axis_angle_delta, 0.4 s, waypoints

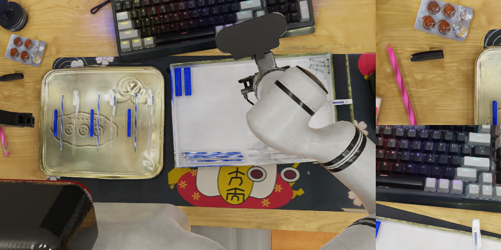R 297 -220 42, 28 7 -96, 27 -96 0, 8. L 216 232 70, 0 0 -100, -1 -100 0, 16. Camera 145 -202 862, 8 15 -99, 0 -99 -15

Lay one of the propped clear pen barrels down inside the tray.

right position: -1.6 3.3 0.7; rotation: -0.26 0.45 0.86 15.9; gripper: 0.0
left position: 0.0 0.0 0.0; gripper: 1.5
